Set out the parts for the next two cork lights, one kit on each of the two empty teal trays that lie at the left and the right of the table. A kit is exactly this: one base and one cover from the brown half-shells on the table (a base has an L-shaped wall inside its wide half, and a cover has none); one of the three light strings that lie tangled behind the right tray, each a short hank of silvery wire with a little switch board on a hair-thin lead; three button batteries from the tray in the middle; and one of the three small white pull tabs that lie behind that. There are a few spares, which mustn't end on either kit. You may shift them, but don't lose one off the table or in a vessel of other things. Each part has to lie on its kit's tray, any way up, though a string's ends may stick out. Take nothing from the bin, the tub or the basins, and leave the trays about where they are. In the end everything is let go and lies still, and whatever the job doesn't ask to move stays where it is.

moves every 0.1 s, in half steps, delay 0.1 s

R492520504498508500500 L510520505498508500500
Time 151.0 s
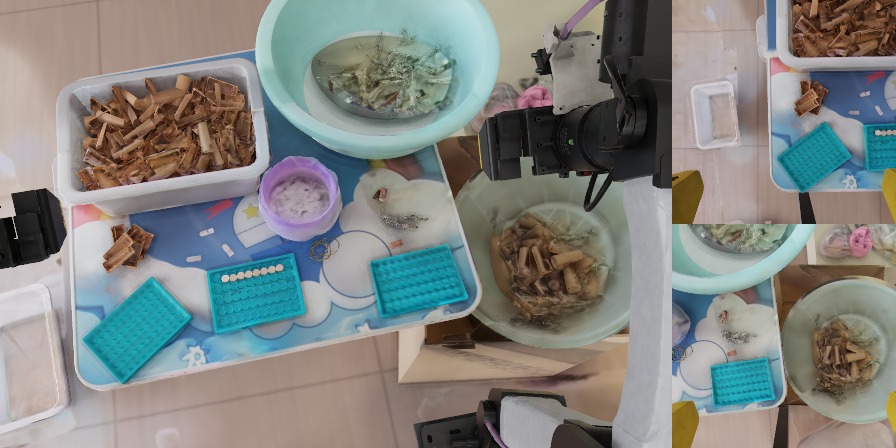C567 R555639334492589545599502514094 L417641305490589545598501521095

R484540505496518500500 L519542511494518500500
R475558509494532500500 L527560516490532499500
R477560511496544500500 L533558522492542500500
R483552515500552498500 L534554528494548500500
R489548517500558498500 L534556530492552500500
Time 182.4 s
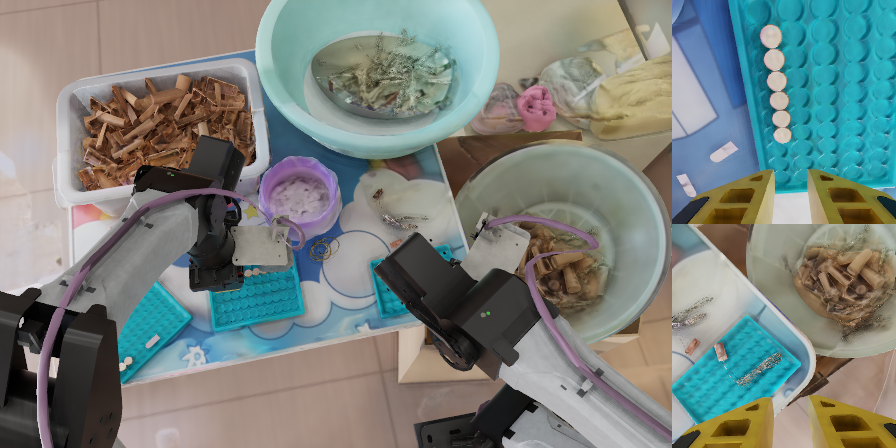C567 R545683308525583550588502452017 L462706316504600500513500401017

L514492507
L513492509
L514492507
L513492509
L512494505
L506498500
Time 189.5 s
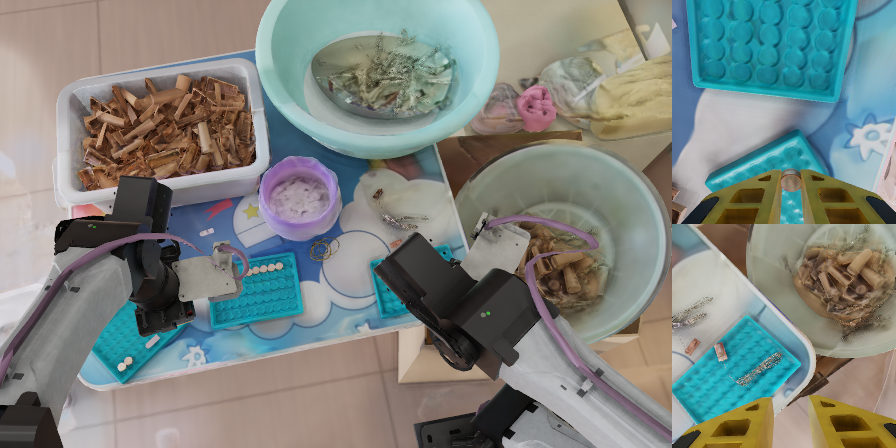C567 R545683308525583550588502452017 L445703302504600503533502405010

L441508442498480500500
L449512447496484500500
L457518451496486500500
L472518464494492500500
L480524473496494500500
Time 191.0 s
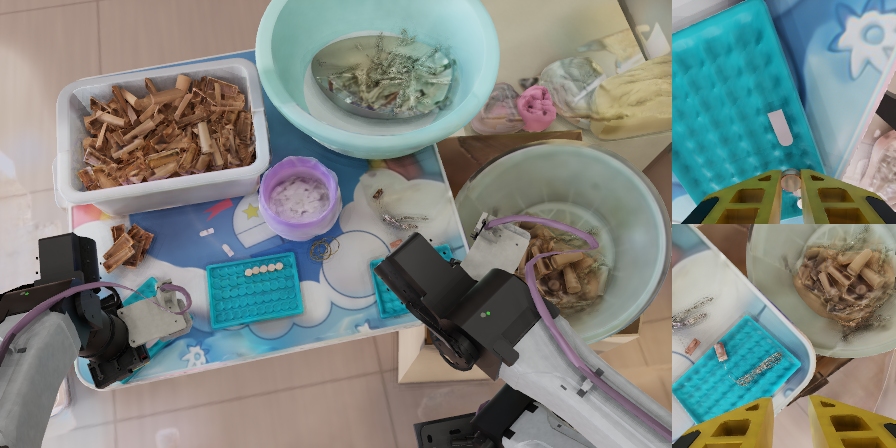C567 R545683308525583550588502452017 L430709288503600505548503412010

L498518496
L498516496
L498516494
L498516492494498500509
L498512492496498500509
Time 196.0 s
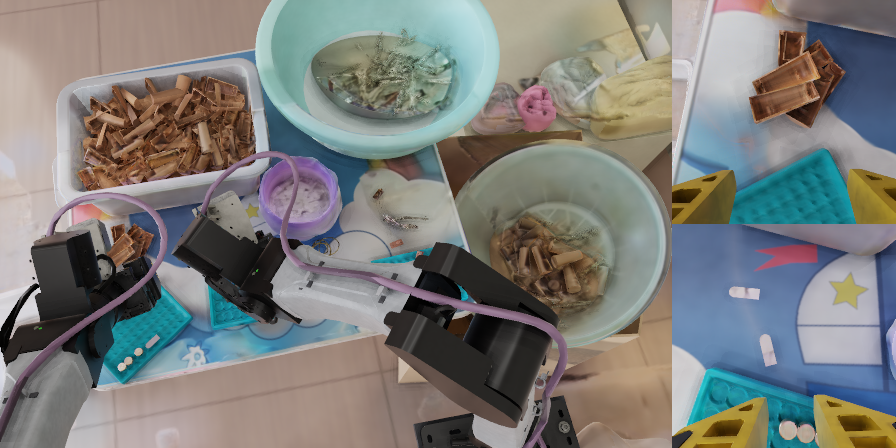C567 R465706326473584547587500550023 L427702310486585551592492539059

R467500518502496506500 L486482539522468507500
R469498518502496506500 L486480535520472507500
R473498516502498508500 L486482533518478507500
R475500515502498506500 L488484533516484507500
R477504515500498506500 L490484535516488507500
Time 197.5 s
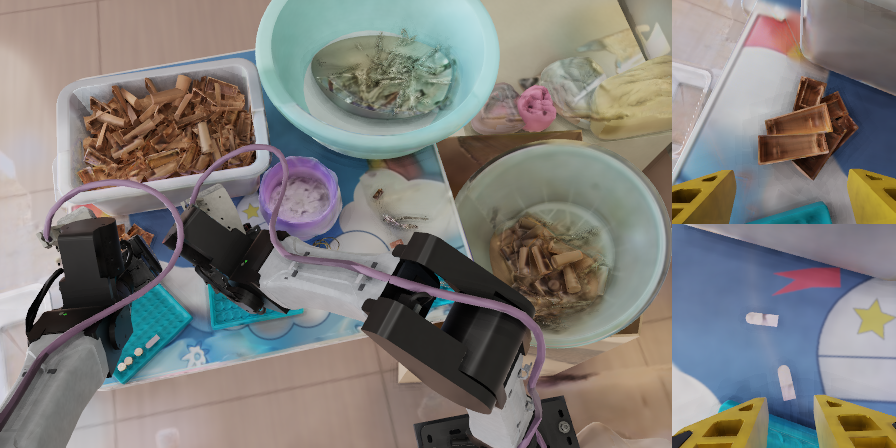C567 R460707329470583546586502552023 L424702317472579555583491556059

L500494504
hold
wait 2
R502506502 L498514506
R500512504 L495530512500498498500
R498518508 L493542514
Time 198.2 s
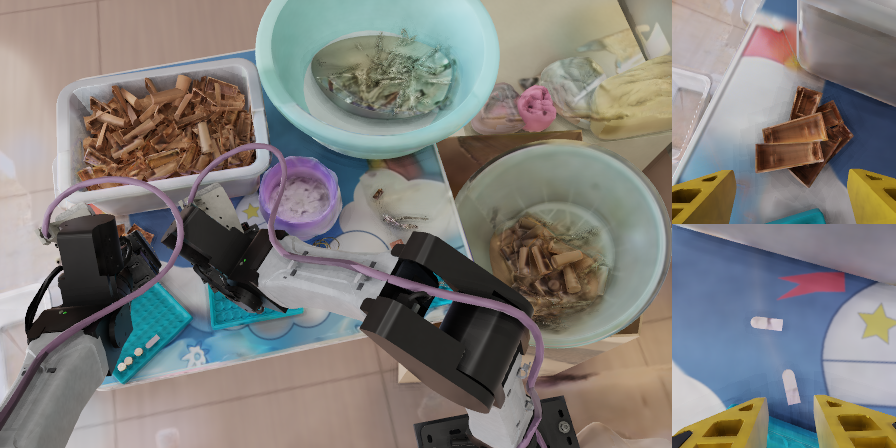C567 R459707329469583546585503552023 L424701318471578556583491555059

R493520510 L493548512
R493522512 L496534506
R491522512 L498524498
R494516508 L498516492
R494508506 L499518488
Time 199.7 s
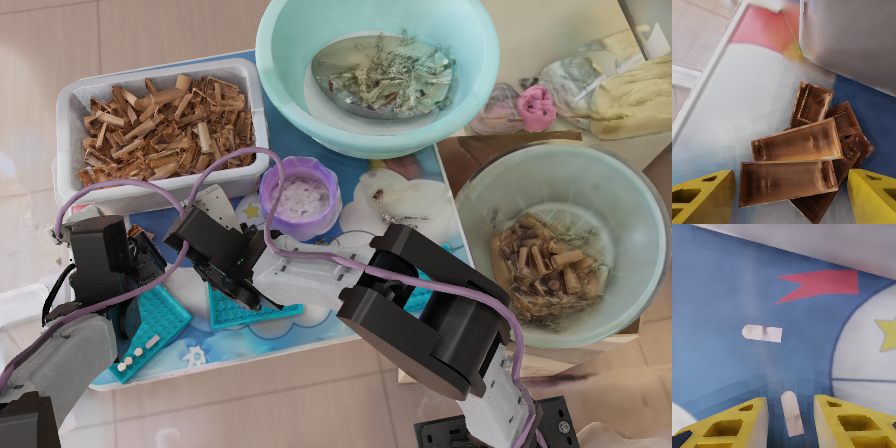C567 R458713331469583546585503552023 L423710321471578555582491556059

R502510502
R502508500
R504508498
R504508498
R504508498
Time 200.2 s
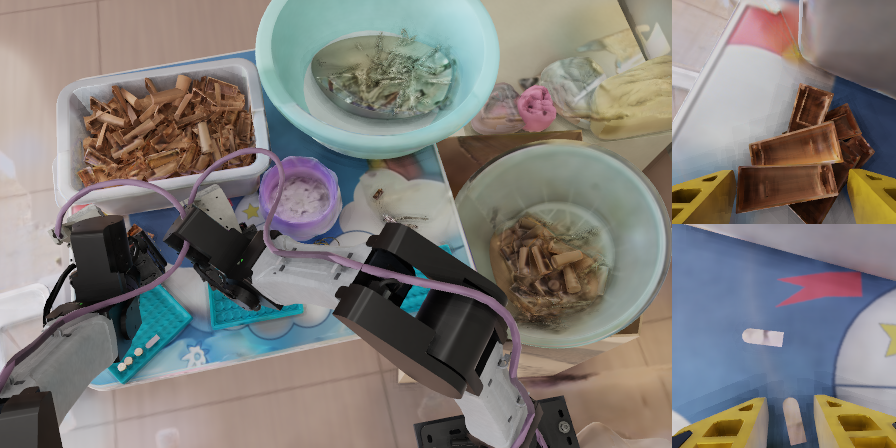C567 R457713332469583547585503552023 L423711322471578556582490556059

R504506498
R504506498
R504506498
R504506496
R504506498
R504506498
R504506498
R504506498
R504506498500500498483 L500500500500500502482
R504506496500500498483 L500500500500500500482
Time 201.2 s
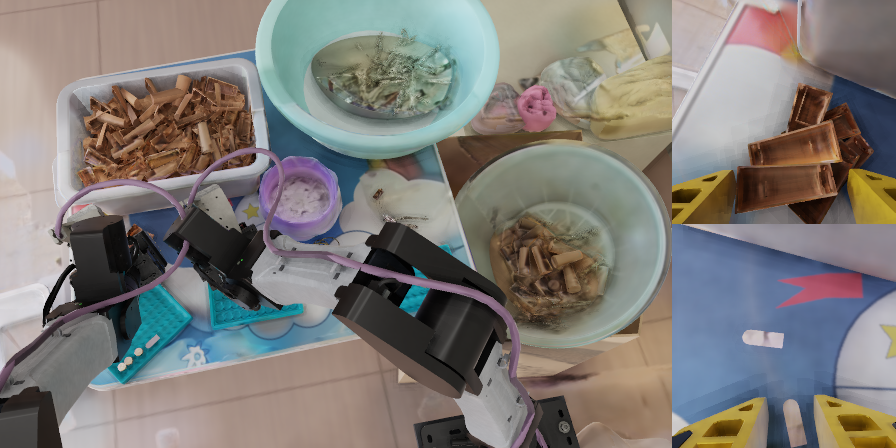C567 R457713332469583547585503552018 L423711322472578556582490556055

R504506496500500498492 L498500500500500500489
R502506494 L498500500500500500494
R502506494 L500500500500500500494
R502506494 L500500500500500500494
R498486500500500500500 L500480506502500500504
R494468504502500504500 L499462510506500500500
R498452502500500502500 L500440506502500500500
R500436498498500498500 L500416502500500500500
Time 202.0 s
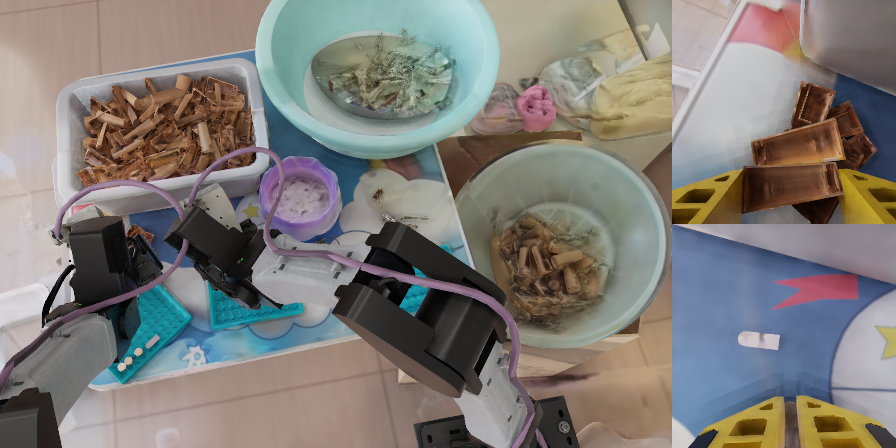C567 R458713332470583547586502552006 L423710321472578555582491556048

R498436498 L500426504
R494438502 L502456496
R490438507507500510500 L503492488492500500500
R485438509507502512506 L503500488492500500500
R483438509509502515500 L502494494
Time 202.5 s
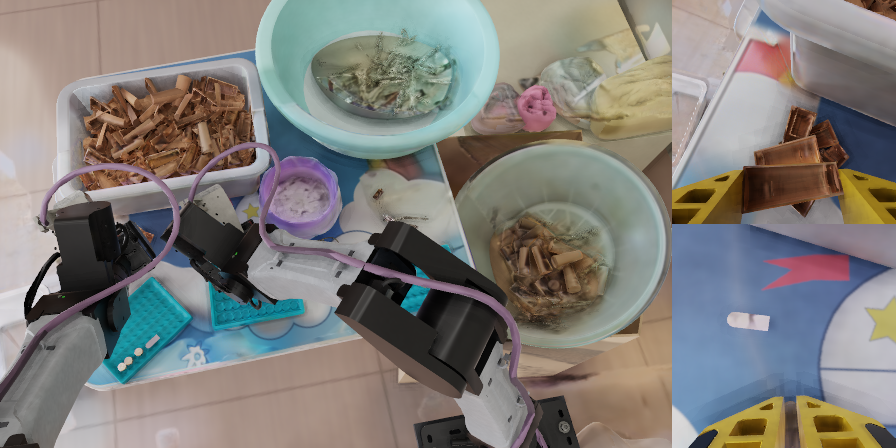C567 R460713331475587543586499552006 L423701322472578556582490556048

R483438511509502515500 L502490498
R481442513509500515500 L500488502
R485458511507500510500 L500486506
R490480507504500506500 L500484508
R496498504 L500490506
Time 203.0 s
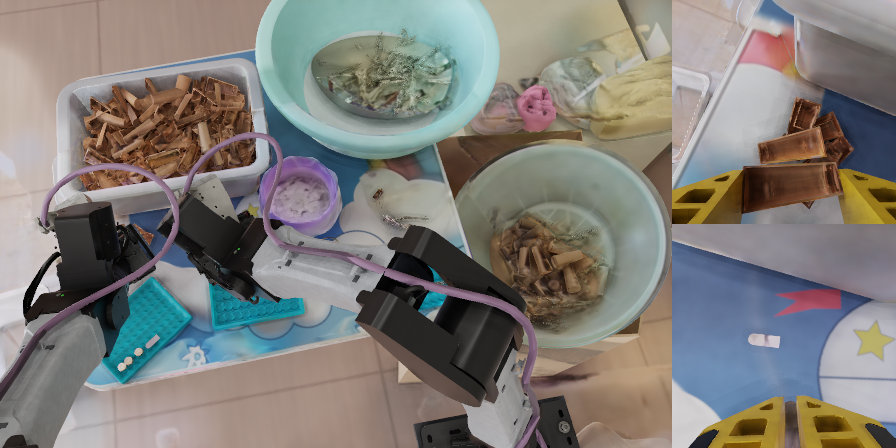C567 R458706332470584546586502552006 L423701321472579554582491556048

L498494502
hold
hold
hold
hold
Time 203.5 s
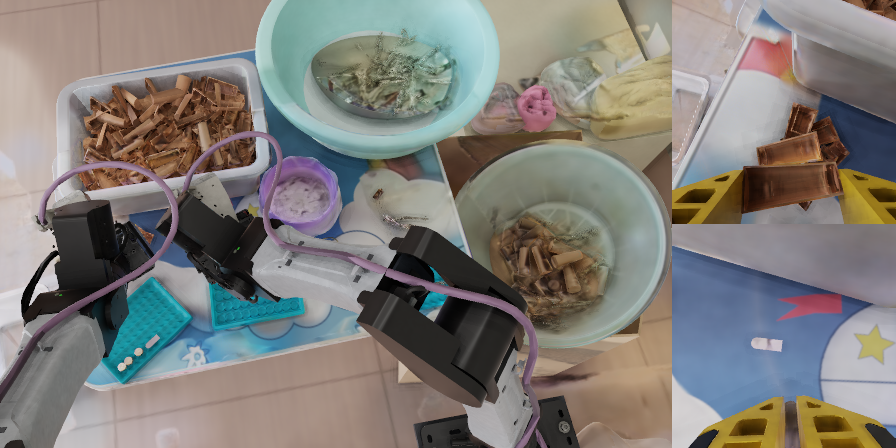C567 R458705332470583547586502552006 L423700321472578555582491556048

hold
R500504498
R500504498
R502504498
R519504489500498498500 L499504486500512502500
R535502478500494498500 L500508470500526502500
R560500464500484498500 L500512460500536502500
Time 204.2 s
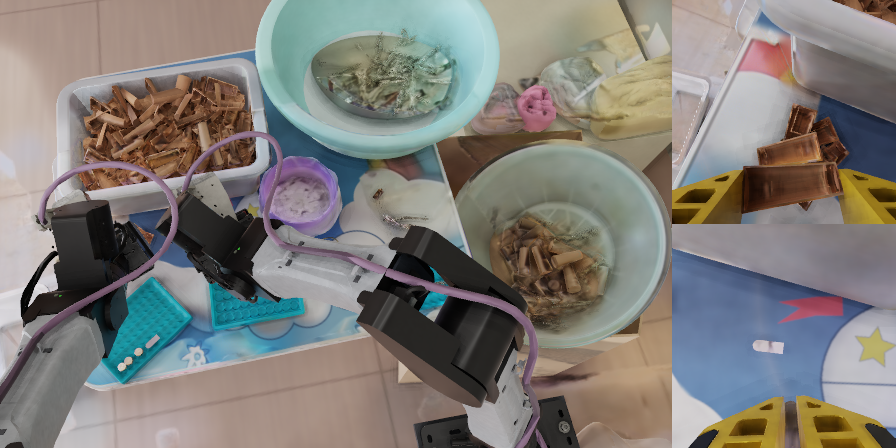C567 R458706332469583547585502552006 L423700321472578556584491554048

R573488454500476500500 L504518458498544502500
R556478465502476504500 L512516475496542500500
R554478469502472504500 L515516479498544500500
R556484467502466504500 L517516477498546500500
R558494465500468500500 L518518473496542498500
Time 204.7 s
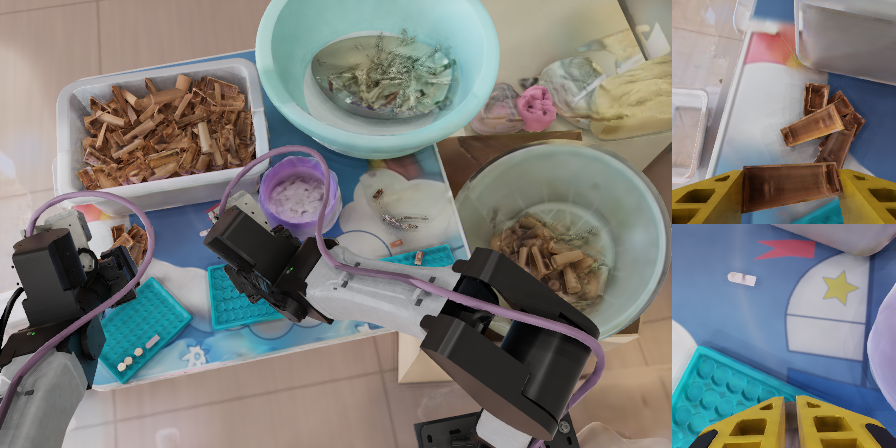C567 R471704324465583543579502562006 L420700314481577560592494538048

R564492464500464500500 L518516471496546498500
R562492464502460502500 L520518469496550498500
R554496467500464500500 L522520469494544498500
R558498467500462500500 L526522465494548496500
R560498464498456500500 L528522464494552496500
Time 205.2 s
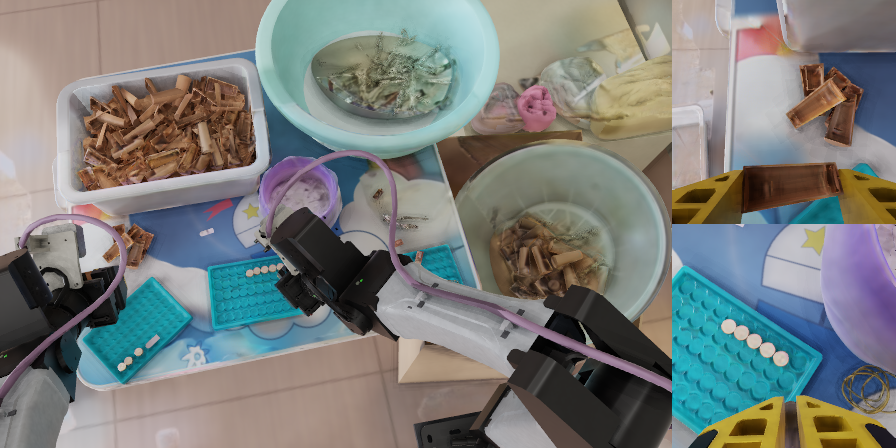C567 R484702319457582537567501574006 L418700310492577563598497517048

R558506465498464498500 L524520467496542496500
R562506462496460496500 L528518468496546496500
R567508458496454496500 L530516468498552494500
R557514459494462496500 L526514471498542494500
R561514458492460496500 L526512473498546494500
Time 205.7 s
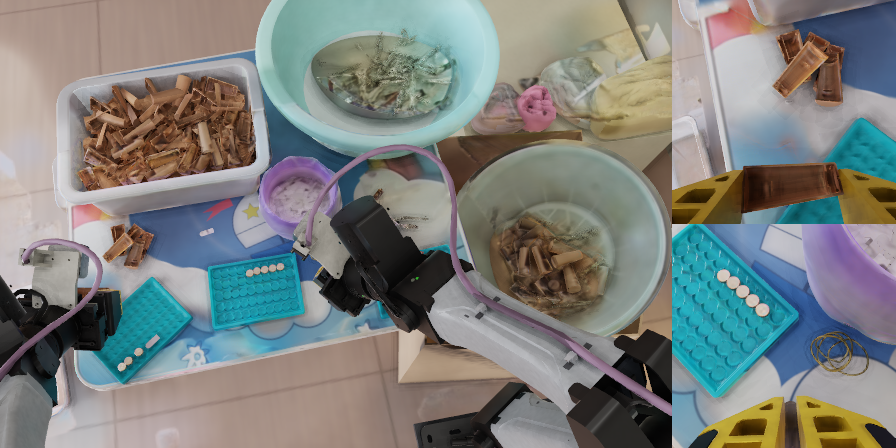C567 R497700318451581531553500585006 L417702304504579561600499495048

R559516453492456496500 L528508474500552494500
R573518456490454495500 L522508469500556492500
R575520454490454497500 L524510465500560492500
R563522452490452497500 L530510462502564492500
R555522451490454499500 L532510460503564490500
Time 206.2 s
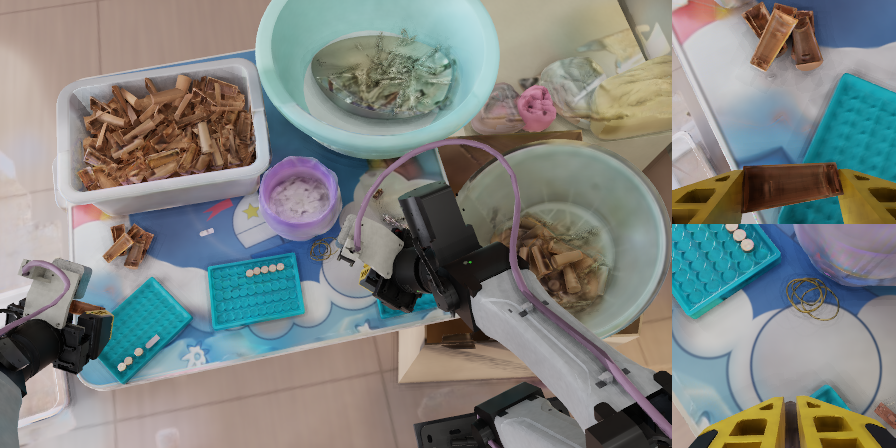C567 R510700317449583523537498593006 L416703299517581557595501469048

R545524457490456501500 L534512460505564490500
R538526464488460503500 L536512460505562488500
R520518469490468505500 L538508468505548486500
R507512476494474508500 L536512472505544486500
R501510478496478508500 L536514474505540484500
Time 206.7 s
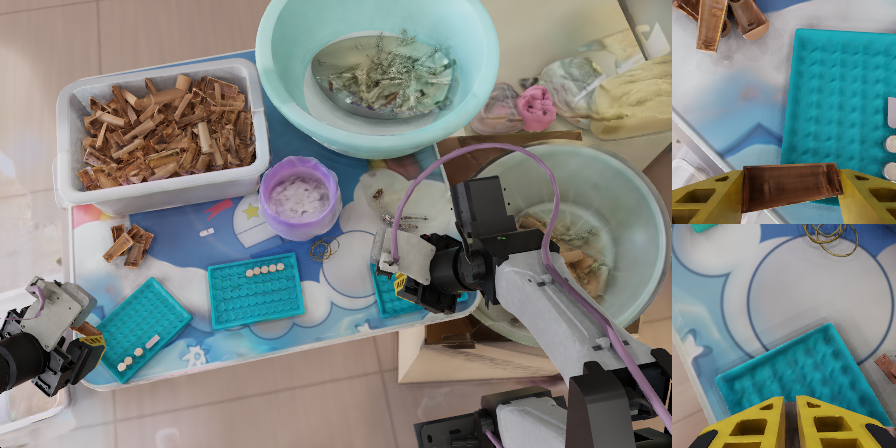C567 R521705314448585511520499598006 L415706294532582548580504440048

R501512482492484508500 L531514478503534484500
R501514482492488508500 L531514482503526482500
R497512484492492508500 L531512488503518484500
R493510486494494508500 L529514488503512482500
R493510486492496508500 L529510490501508482500
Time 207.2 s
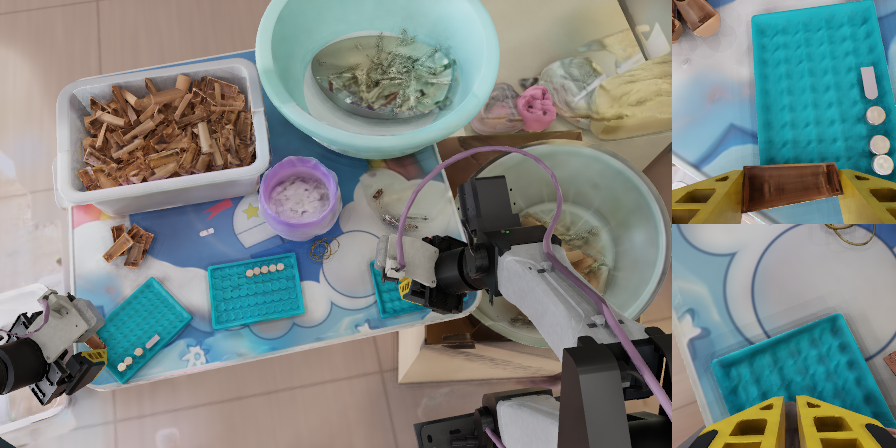C567 R522708314447585508514499599006 L416709292539582542568505427047

R493514484492496508500 L527514492501504482500
R493518480490496507500 L528516494499502482500
R493514478490498507500 L526514494499500482500
R491512475490498507500 L528510494499498482500
R494510474488498507500 L531506492499498482500
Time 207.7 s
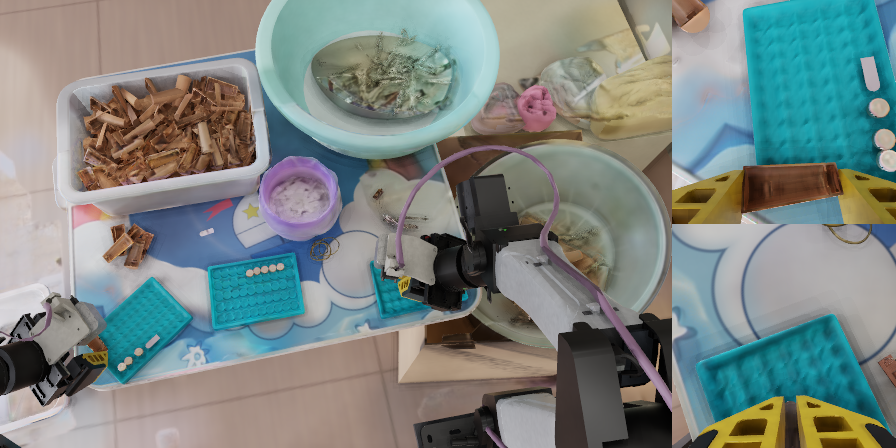C567 R522709315447585509513497599006 L415711292540582541566506425047

R494508472488498507500 L531506490499498480500
R494508472488498507500 L533506490497498480500
R494508472488498507514 L533504490497498480514
R496508474488498507512 L529504492499498482509
R497506480490498505507 L522500493499498486505
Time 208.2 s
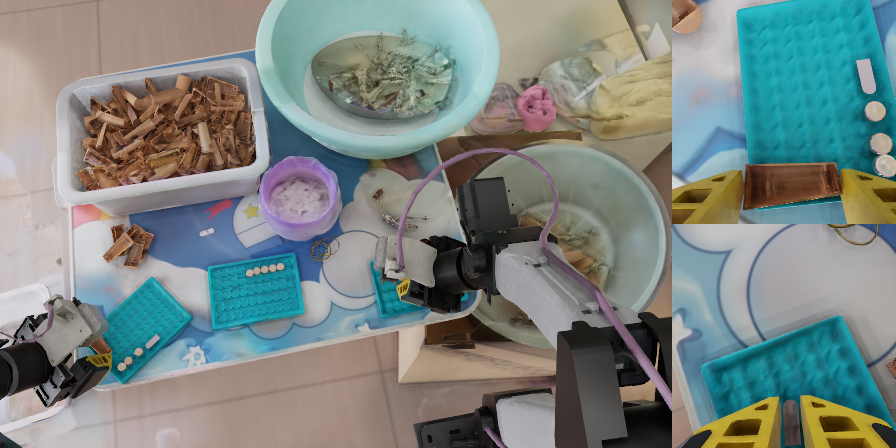C567 R521710314446584508512499599014 L417712291543581541566504425054

R497502488494500502500 L514498495499498490500
R498500492 L508498496
R498500496
hold
hold
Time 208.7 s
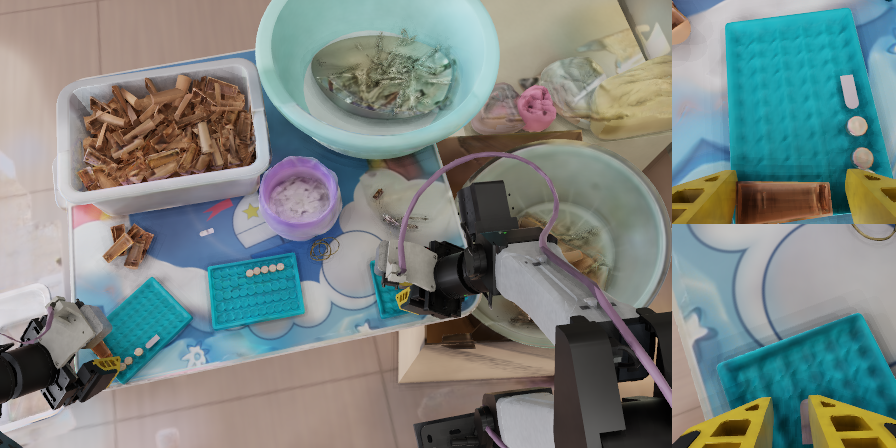C567 R521710312444583505512502599017 L419712291547578541566500425057

hold
hold
hold
R504486506504500500500 L490490499502500504500
R507474510506500500500 L484478499504500506500
R508464508504496492500 L490464505502488502500
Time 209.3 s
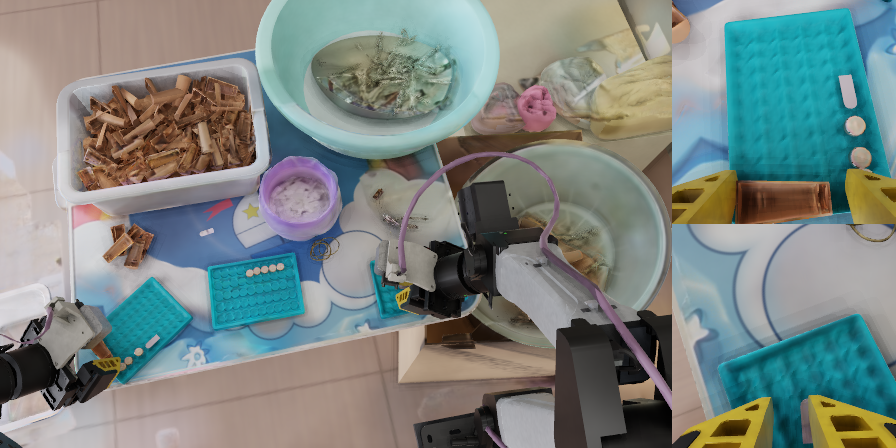C567 R521710312444583505512502599017 L419712290547578541567499426057

R506456508503492484500 L497452516502476500500
R506456504499490476500 L496452534504464502500
R510462493496488468500 L497460544506456500500
R515470487494488464500 L501476550504452498474
R521474487494490462500 L495482558506450500474
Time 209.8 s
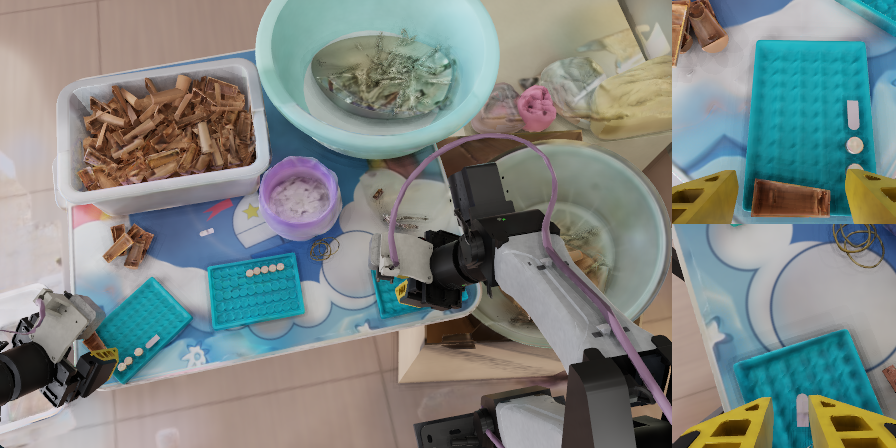C567 R520702312451587502507501600017 L420706292540578548579498438051

R521472491496490462500 L488482563508446502486
R522472495498492462500 L482482565510444505500
R520470497500492462500 L476482565510442507500
R522470497502492460500 L470482566511440511500
R522470497502492460500 L468480570511440513500
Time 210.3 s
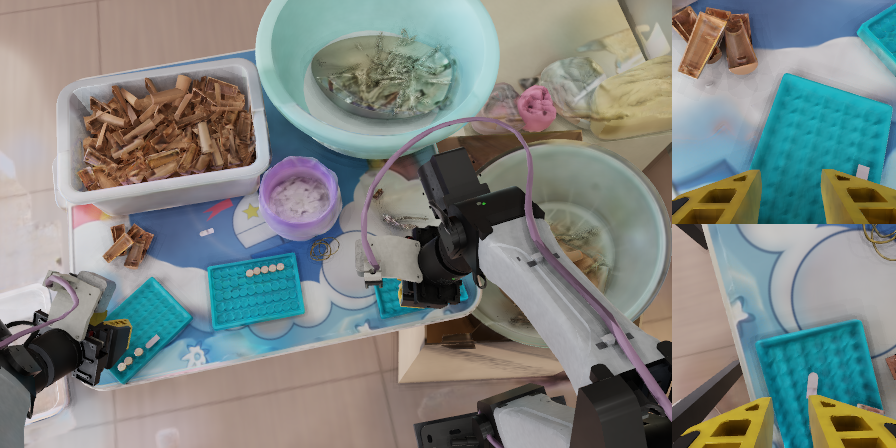C567 R520697309468595497498503600017 L425706298529577557592493463031

R522470497502492460500 L466476572513438513500
R524470499504492460500 L464472574515436515500
R524472499502492460500 L462470574517436515500
R524472499502492460500 L461468578519434515500
R524472499502492460500 L459466576521436515500
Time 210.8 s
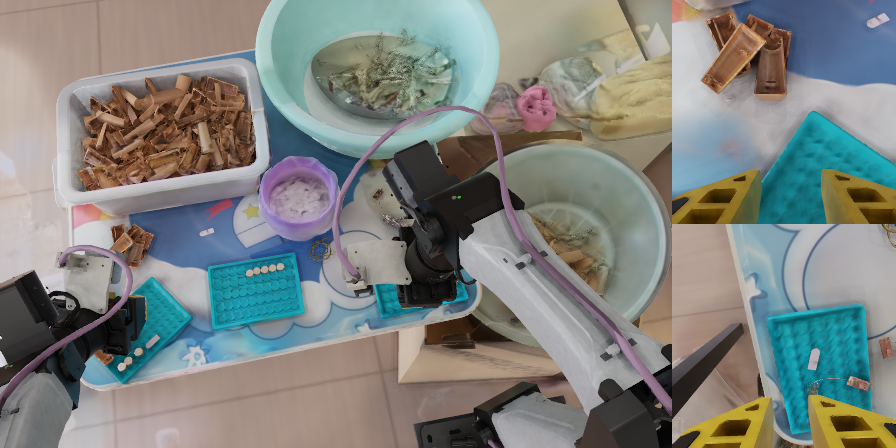C567 R521692307487599497490502600017 L427707306511579560599493491031

R522478501504494468500 L460468566521448515500
R522480501504496470500 L458468558521454515500
R522480501504496472500 L463466556521460515500
R518478503506496474500 L469466556521466513500
R516478507505496478500 L471462554521470513500
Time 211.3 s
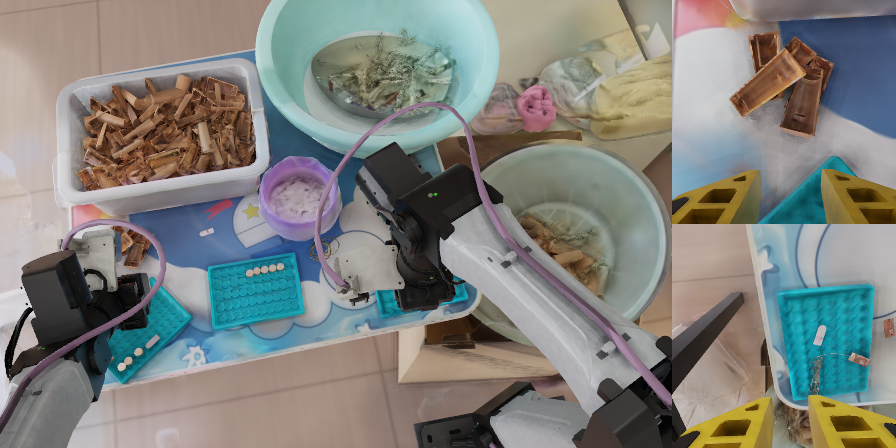C567 R522689305502600498485502599017 L426709312495580560599496515031

R518480505505498482500 L471460554523476513500
R516480505503498484500 L472456558525482514500
R516478503503498486500 L474456561525488514500
R512480505503498488500 L477454557525490514500
R510486509505498490500 L479450553525492514500
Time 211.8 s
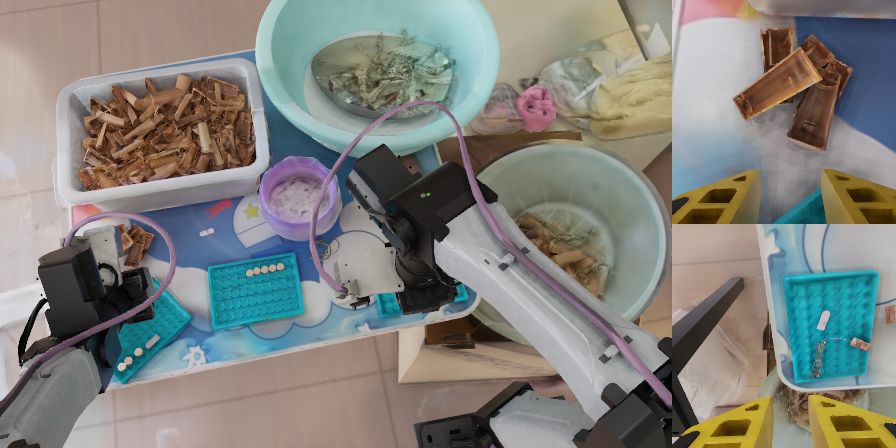C567 R523686304509600499484503599017 L425711313489581558597496523031

R510490509504500492500 L479448549525494514500
R507492510504500492500 L479450547523494513500
R507492510504500494500 L481450547523494513500
R507492510504498494500 L481450547523494513500
R505492510504498494500 L484454541521496511500
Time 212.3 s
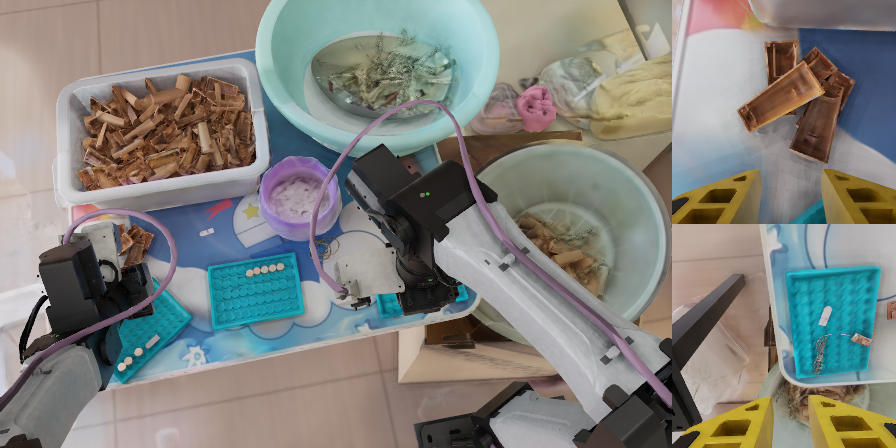C567 R524685304510599499484503599017 L425710315487579560597497525031

R504496508 L486468529515498509500
R502498504 L491480515510498505500
L496488508506500502500
L500494504
L502496502
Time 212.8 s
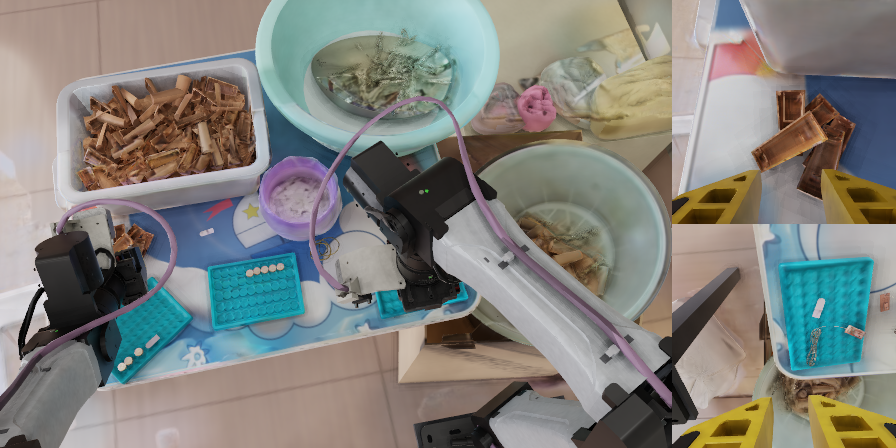C567 R525684305512599501484501599017 L423706320483573566596499526031

hold
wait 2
R476506507 L498496500500514500500
R451510511 L494494500498528500500
R429518518 L492494498496536500500
R418520523 L496496496494540500500
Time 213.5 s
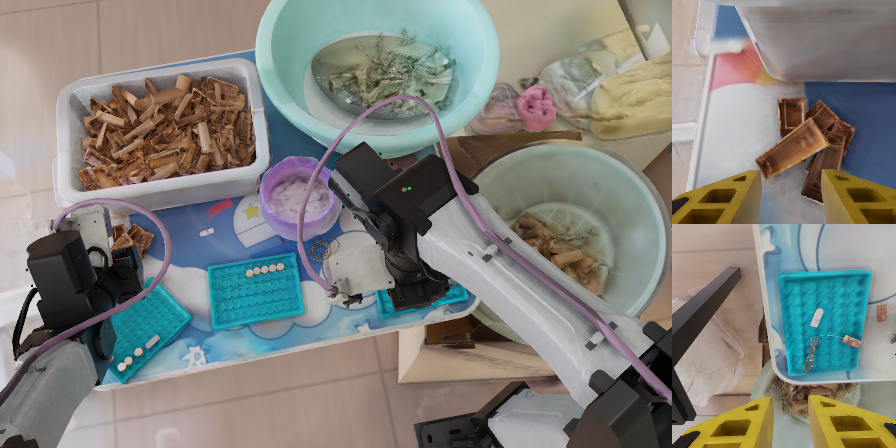C567 R521685305514599500481503598017 L421704321485572567598500521031

R414522527504508504500 L509504490492542498500
R412522529504508506500 L513510489490544495500
R410524527504508506500 L513514487490542495500
R410524525504508506500 L511518487488542495500
R408526523504508508500 L513520485488544493500
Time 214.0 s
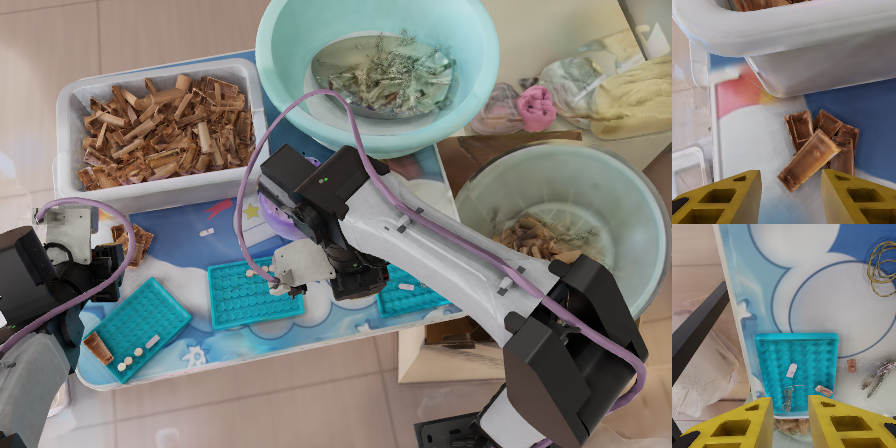C567 R504690310515599500480503598017 L418701322497572570600503501031

R408528523502508508500 L513520483486546493500
R421526521502508506500 L515518483488542493500
R419528519500506506500 L517518481488544493500
R419528517500506506500 L517518479488548491500
R435524514500506506500 L517520479489540489500
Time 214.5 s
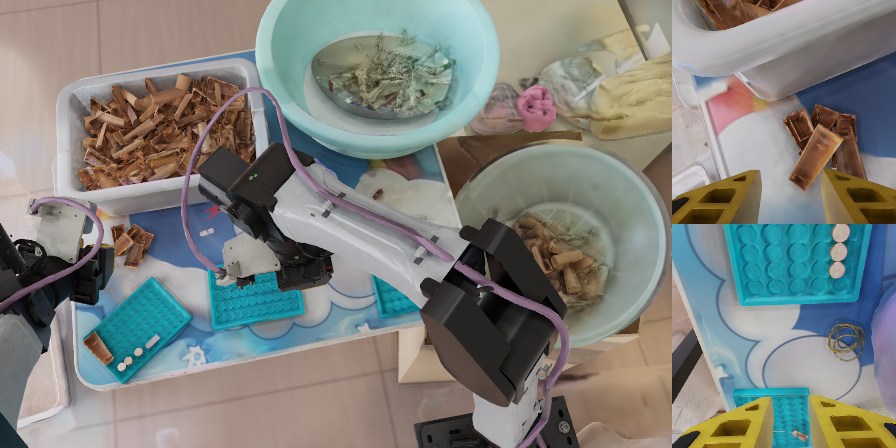C567 R488695314515599501481501598017 L415700322510574567598505479031

R437526512498506506500 L517518479489542489500
R441526511498506504500 L522518475487544489500
R449522509498504504500 L519518477489538489500
R456524503 L520518475489538489500
R464524502 L524518471489538487500
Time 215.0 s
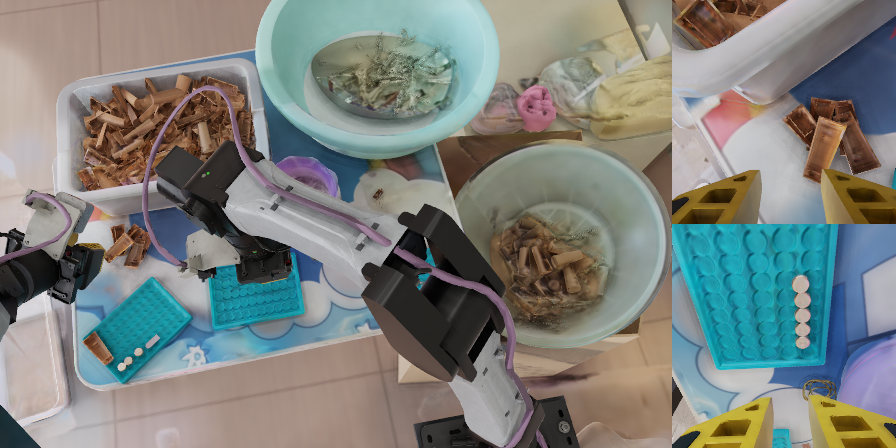C567 R476699317513599502482500598017 L413700323522576561591507458031

R464522504496504502500 L520516475487536485500
R470524502496504502500 L520516475489536485500
R476522499496504502500 L522516473489534485500
R480520497496504502500 L524518471489530483500
R480520499 L524516471489528483500
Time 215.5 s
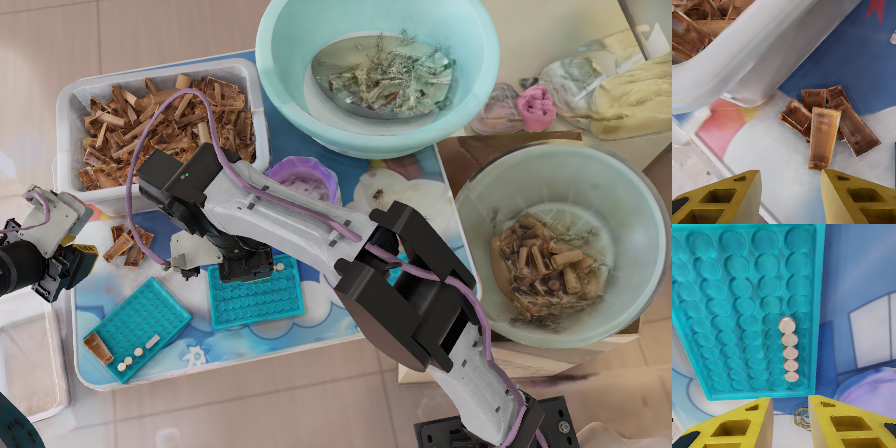C567 R470702319513599502482500598017 L411700323531579553581508441031

R484516497 L524514473489520483500
R488518497 L526518475489518483500
R490520497 L525522477489516481500
R488524499 L525524479489518481500
R488522499 L523522479491512481500
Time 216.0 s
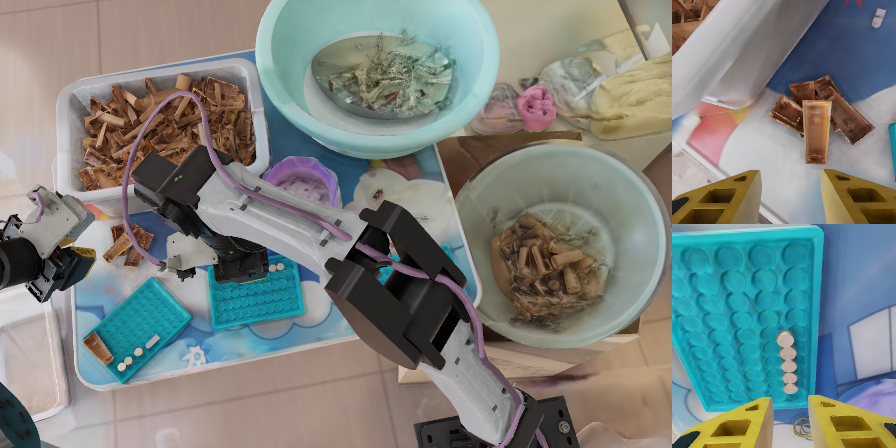C567 R469704319513599502482500598017 L411701323536580548573507432031

R488518499 L525514477493508482500
R488512497 L525510479493504482500
R488510497 L523510479493502482500
R492508498 L523510479491502481500
R494506498 L519510481491500483500
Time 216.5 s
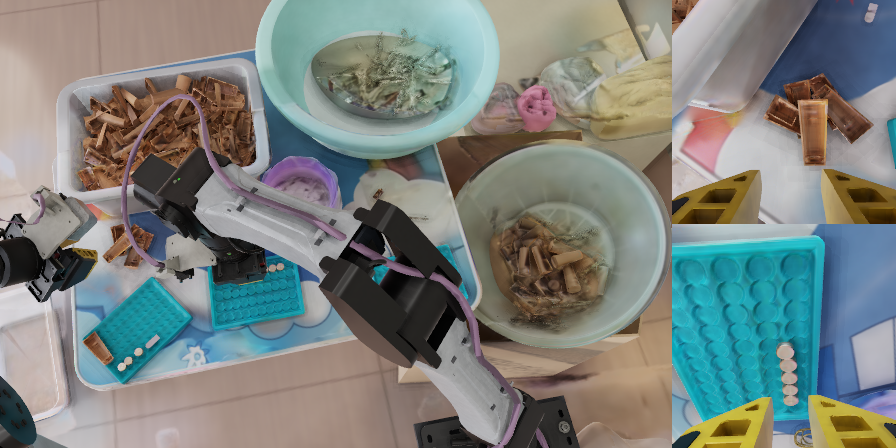C567 R468706319513599501483501599017 L412702323539580546570507429031

R498504500 L515510485493500488500
L509504490496500492500
L504502494
L502502496
L500504498
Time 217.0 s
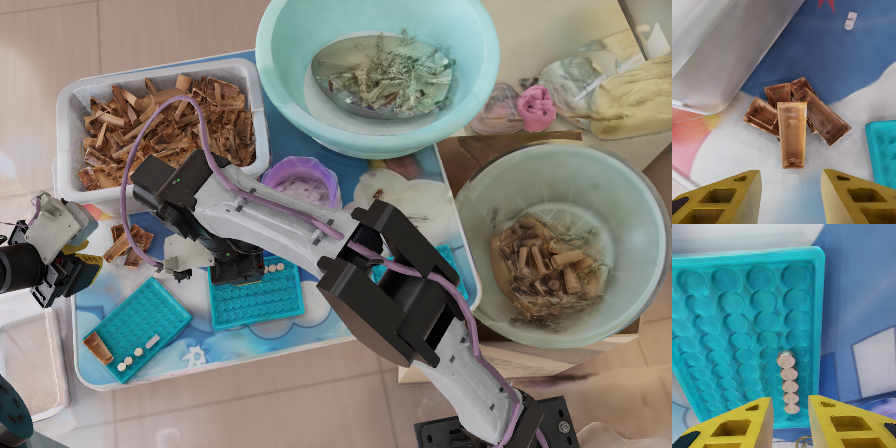C567 R467706319512599501484501599017 L414702321545578544570500428031

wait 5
R504514500500492498500 L506516504
R504528500500486498500 L510528507
R504528500500486498500 L510526509
R506534498500488498500 L505524512
R502530500500492498500 L505518518
